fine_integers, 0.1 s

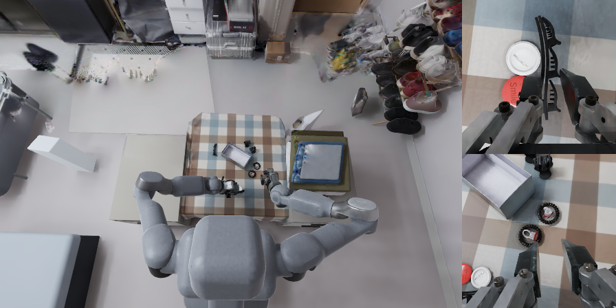R 428 -207 182, 55 15 -82, 26 -97 0, 25. L 338 -43 59, 6 -46 -89, -99 -11 -1, 20. Camera 63 1 1528, 34 0 -94, 3 -100 1
42800,-20680,18237,-28992,-3749,-9079,2489,33784,-4331,5906,20645,-18571,5159,1956

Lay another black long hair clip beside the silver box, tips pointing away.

42788,-20679,18233,-28996,-3745,-9092,2396,33621,-4339,5840,20685,-18473,5123,716
